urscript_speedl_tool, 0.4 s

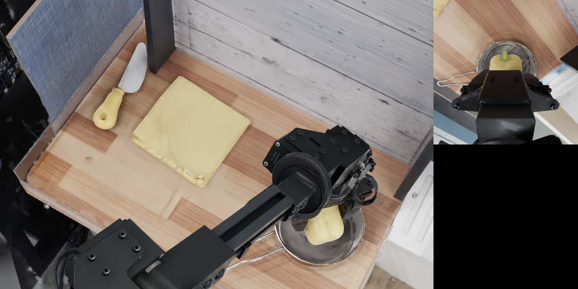R 110 723 252, 0 100 1, 96 0 26, 40. Camera 778, 0 91 42, 100 0 0

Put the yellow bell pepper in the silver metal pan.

speedl(in_tool([0.005, 0.004, 0.029, 0.01, -0.01, 0.00]), a=5)
rq_move(255)
